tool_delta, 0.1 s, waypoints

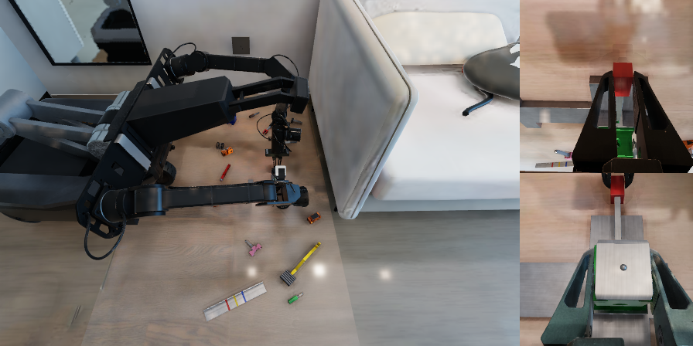R 89 924 671, -1 50 86, 100 1 1, 34. L 87 945 772, 1 96 -29, 100 -1 2, 13. Camera 980, 1 79 61, 100 -1 0

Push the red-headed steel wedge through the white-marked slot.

R493496502500497501466 L492500502500501499487
